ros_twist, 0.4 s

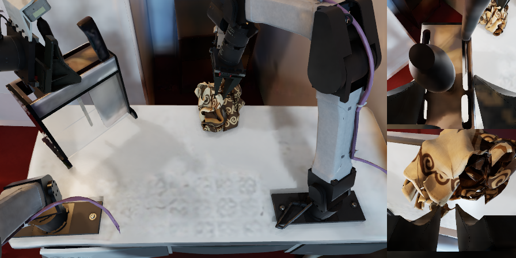R 299 -95 96, -5 20 -98, -1 -98 -20, 21. L 229 246 261, 61 -63 -47, -71 -71 2, 72. Camera -200 18 653, 56 -5 -82, -5 -100 3

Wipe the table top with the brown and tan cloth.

right_twist: {linear: {x: 0.030, y: 0.000, z: -0.002}, angular: {x: 0.00, y: -0.01, z: 0.00}}
right_gripper: {position: 0.000}
left_twist: {linear: {x: 0.000, y: 0.000, z: 0.000}, angular: {x: 0.00, y: 0.00, z: 0.00}}
left_gripper: {position: 0.058}
